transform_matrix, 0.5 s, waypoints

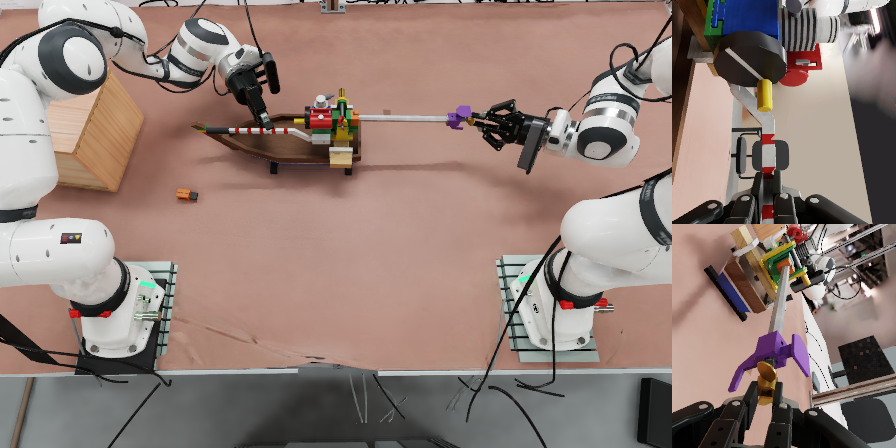R 409 -361 154, 44 87 -22, 49 -3 87, 18. L 378 165 178, -88 -47 2, 2 -1 100, 12. Camera -225 8 1027, 37 -1 -93, -2 -100 0
right matrix: -0.753 0.490 0.440 0.409 0.491 -0.027 0.871 -0.361 0.439 0.871 -0.220 0.154; gripper: 0.018
left matrix: 0.466 0.020 -0.884 0.378 -0.884 -0.006 -0.467 0.165 -0.015 1.000 0.015 0.178; gripper: 0.012

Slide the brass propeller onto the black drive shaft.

right matrix: -0.754 0.486 0.441 0.407 0.492 -0.025 0.870 -0.356 0.434 0.874 -0.220 0.154; gripper: 0.000
left matrix: 0.467 0.020 -0.884 0.378 -0.884 -0.007 -0.468 0.165 -0.015 1.000 0.015 0.178; gripper: 0.000
